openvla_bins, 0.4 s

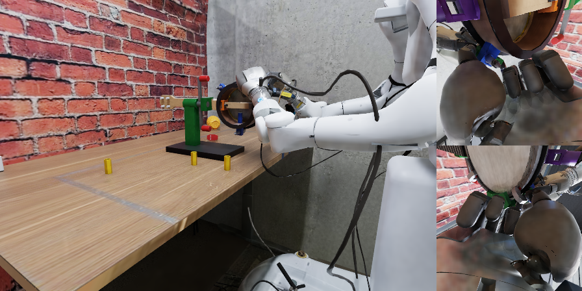R 167 -203 871, -80 41 -44, 50 86 -9, 10, tips -59 -153 225, -58 -171 225, -30 -140 134, -6 -137 139, 10 -146 127. L 144 -204 861, 13 9 99, -60 -79 15, 57, tips -66 138 220, -67 209 220, -28 153 120, -7 157 116, 12 161 110. Camera 242, 0 -98 -22

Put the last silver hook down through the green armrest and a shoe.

128 128 127 128 128 128 0 128 128 128 128 128 128 128 128 128 128 128 128 128 128 128 128 128 128 128 128 128 193 126 123 128 126 132 128 128 128 128 128 128 128 128 128 128
